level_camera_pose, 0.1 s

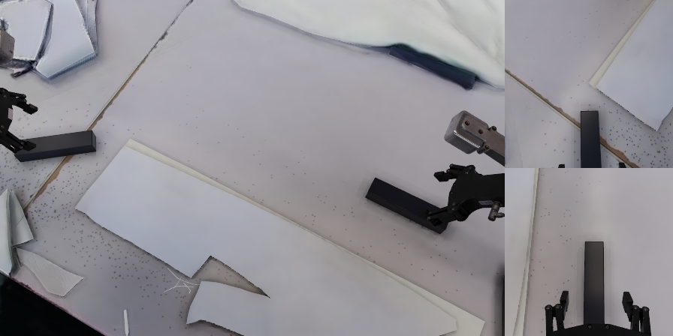R 299 713 300, -50 82 28, 50 0 87, 69. L -393 712 429, 49 87 8, 16 0 -99, 69. Camera 806, 0 90 44, 100 0 0
R575678325450582528550500587069 L402678357549587508516500401069

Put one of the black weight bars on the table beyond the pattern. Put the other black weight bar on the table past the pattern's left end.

done
